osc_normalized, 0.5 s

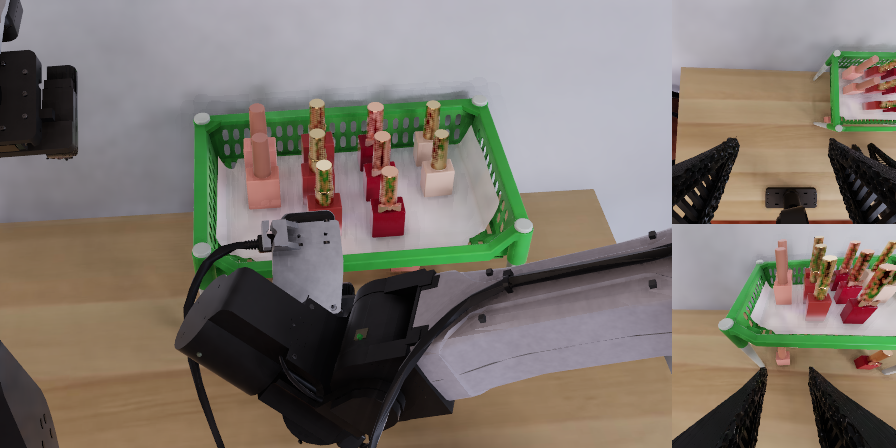R 238 64 150, 86 10 -50, 8 -99 -6, 44. L 283 273 300, 47 -1 -88, 1 -100 2, 94. Camera -250 64 742, 70 -6 -71, -8 -100 0

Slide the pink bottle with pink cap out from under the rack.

[-0.034, 0.047, -0.343, 0.000, -0.168, -0.001, 0.05, 0.000, 0.000, 0.000, 0.000, 0.000, 0.000, -1.00]
